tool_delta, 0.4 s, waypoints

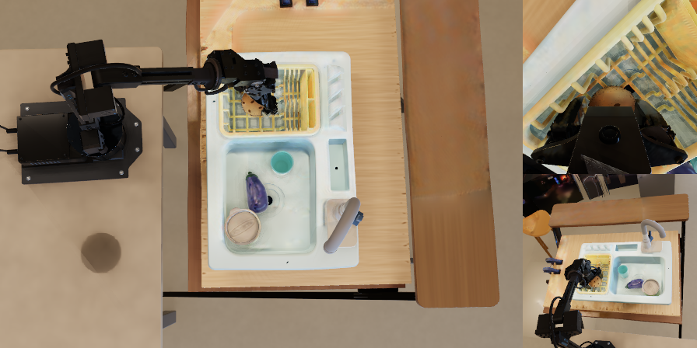R -9 1193 329, 1 100 2, 75 0 -66, 56. Camera 1229, 0 99 16, 100 0 0

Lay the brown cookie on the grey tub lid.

R500499501501499500444
